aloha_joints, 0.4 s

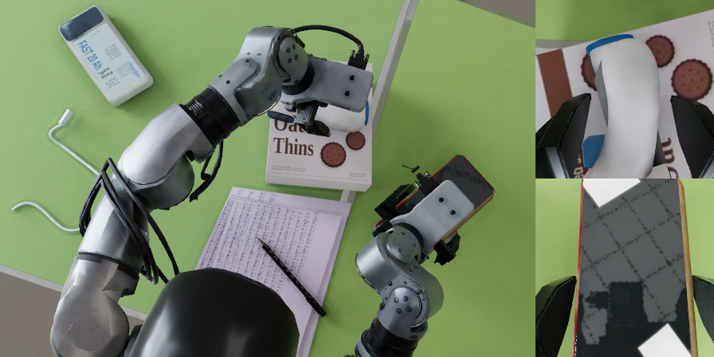R joints -27 -1 -11 -24 66 70 -78, 293 -179 59, 57 -33 -75, -49 -87 1, 78. L joints -90 21 -58 53 -15 27 -71, 368 -2 94, 0 -52 -85, -100 -4 2, 57. Camera 118 -6 966, 15 6 -99, 36 -93 0
[-1.566, 0.373, -1.020, 0.930, -0.262, 0.471, -1.238, 0.70, -0.480, -0.017, -0.188, -0.420, 1.145, 1.215, -1.368, 0.95]

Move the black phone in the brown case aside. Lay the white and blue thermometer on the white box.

[-1.592, 0.429, -1.016, 0.844, -0.270, 0.528, -1.266, 0.71, -0.466, -0.012, -0.178, -0.443, 1.146, 1.222, -1.363, 0.78]
